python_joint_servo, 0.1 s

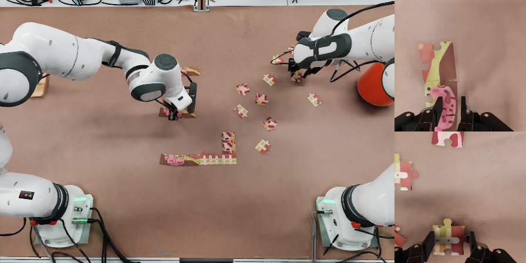R joints 16 27 -6 -122 7 148 14, 565 -428 35, 0 0 -100, -15 -99 0, 54. L joints -8 36 -39 -121 34 142 25, 377 120 16, -7 0 -100, -100 7 7, 30. Camera -87 6 1038, 35 2 -94, 1 -100 -2
right.servo_j([0.278, 0.466, -0.106, -2.127, 0.122, 2.584, 0.238])
right.gripper.move(0.054)
left.servo_j([-0.133, 0.632, -0.673, -2.118, 0.585, 2.483, 0.437])
left.gripper.move(0.030)

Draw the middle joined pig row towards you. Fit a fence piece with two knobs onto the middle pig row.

right.gripper.move(0.043)
left.servo_j([-0.125, 0.580, -0.671, -2.184, 0.597, 2.524, 0.398])
